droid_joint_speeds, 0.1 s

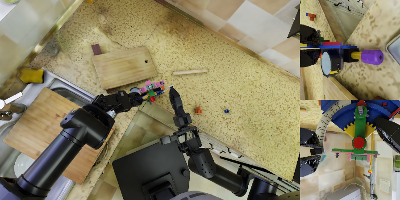R joints 15 -22 37 -116 82 43 -8, 457 -167 149, 100 -4 6, -6 1 100, 16. L joints -73 37 -90 -88 -133 -24 37, 482 -29 84, 2 -70 -71, 100 2 1, 6. Camera 363 79 799, 13 -20 -97, -36 -92 14

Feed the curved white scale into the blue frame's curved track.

[-0.02, 0.04, -0.02, 0.05, -0.14, -0.04, -0.13, 1.00, 0.00, 0.00, 0.00, 0.00, 0.00, 0.00, 0.00, 1.00]
